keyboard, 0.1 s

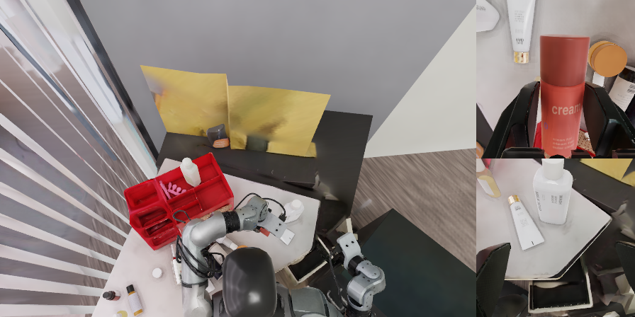R 296 916 191, -39 59 71, 88 1 48, 82. L 74 942 247, 12 99 -6, -55 1 -83, 33. Camera 1120, 0 88 47, 100 0 0

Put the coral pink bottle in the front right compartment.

L> a1 r9 s1 q2 x33
